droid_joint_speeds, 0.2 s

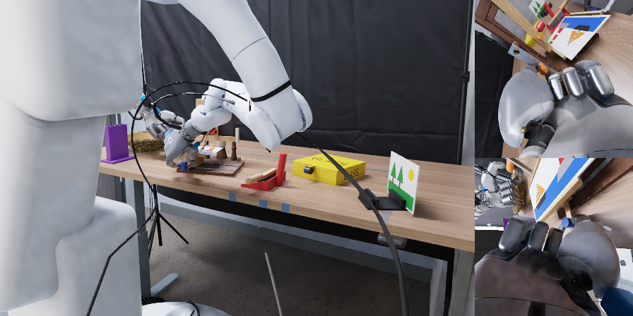R joints -48 -34 -45 -128 -143 55 -15, 351 97 40, 74 20 -64, 25 -97 -1, 18, tips -45 -152 233, -41 -177 233, -20 -146 137, 1 -147 132, 19 -153 122. L joints -15 63 99 -72 -92 40 -34, 541 230 120, 7 -100 1, 1 -1 -100, 14, tips -32 158 229, -31 181 231, -8 146 136, 12 148 131, 31 154 121. Camera -554 -615 336, 85 48 -23, 50 -87 1

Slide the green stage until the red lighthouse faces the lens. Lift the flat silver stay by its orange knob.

[0.00, 0.00, 0.00, 0.00, 0.00, 0.00, 0.00, 1.00, 0.000, 0.000, 0.000, 0.000, 0.000, 0.000, 0.000, 0.000, 0.000, 0.000, 0.000, 0.000, 0.000, 0.000, 0.000, 0.00, 0.00, 0.00, 0.00, 0.00, 0.00, -0.01, 1.00, 0.000, 0.000, 0.000, 0.000, 0.000, 0.000, 0.000, 0.000, 0.000, 0.000, 0.000, 0.000, 0.000, 0.000, 0.000]
